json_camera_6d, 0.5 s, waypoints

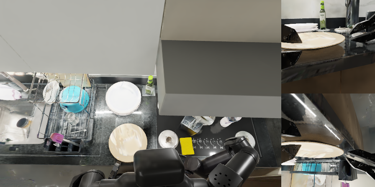R 58 376 1204, -86 -20 47, -31 -53 -79, 17. L -138 439 1166, 37 -63 68, -15 68 72, 17. Camera 1279, 1 -43 -90
{"right": {"position": [0.058, 0.376, 1.204], "rotation": [-0.402, 0.826, -0.394, -0.306, -0.527, -0.793], "gripper": 0.017}, "left": {"position": [-0.138, 0.439, 1.166], "rotation": [0.918, 0.364, -0.158, -0.147, 0.681, 0.717], "gripper": 0.017}}

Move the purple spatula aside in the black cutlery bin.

{"right": {"position": [0.107, 0.335, 1.141], "rotation": [-0.359, 0.881, -0.308, -0.295, -0.420, -0.858], "gripper": 0.087}, "left": {"position": [-0.189, 0.406, 1.099], "rotation": [0.928, 0.336, -0.159, -0.190, 0.798, 0.572], "gripper": 0.072}}
